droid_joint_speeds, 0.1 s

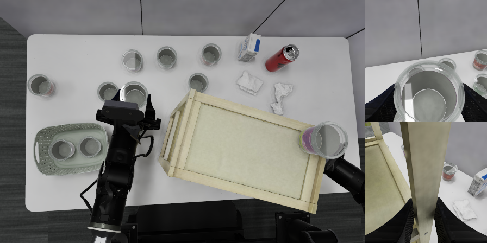R joints -1 69 -43 75 42 -96, 321 -168 274, 63 65 -42, 72 -69 0, 21. L joints -11 79 -60 6 16 -2, 422 232 280, 83 -13 -55, -17 -99 -2, 64. Camera 307 189 935, 8 -11 -99, -2 -99 11

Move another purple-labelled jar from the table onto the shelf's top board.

[0.00, 0.00, 0.00, 0.00, 0.00, 0.00, 0.84, -0.04, -0.45, -0.56, -0.14, 0.91, 0.22, 0.47]
